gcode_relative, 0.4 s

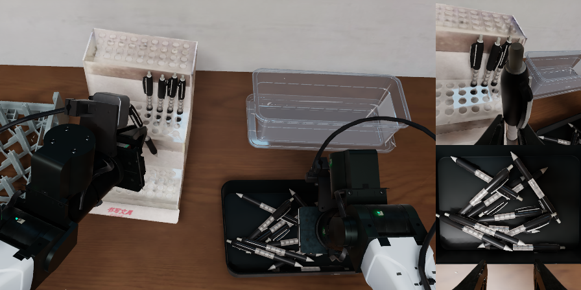R 305 -244 155, 39 1 -92, 1 -100 -1, 33. L 411 37 267, 82 -46 -33, -39 -88 27, 9. Camera 2 -7 879, 53 -10 -84, -4 -100 9

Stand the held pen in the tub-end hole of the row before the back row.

T1 G91 G1 X0.2 Y-0.2 Z0.4 A0.1 B0.2 C0.1 S33.8
T2 G91 G1 X58.0 Y-24.5 Z-0.1 A6.9 B-3.1 C-5.4 S0.0
